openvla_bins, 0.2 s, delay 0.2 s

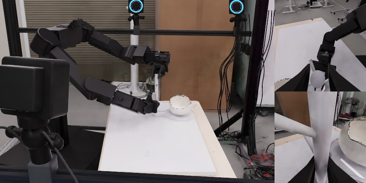R 118 74 1928, 57 -12 81, 82 18 -55, 19. L 106 -84 1857, -30 71 -64, -94 -9 34, 32. Camera 819, 0 -94 -34

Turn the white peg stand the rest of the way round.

128 127 128 127 128 128 117 128 128 127 127 128 127 1
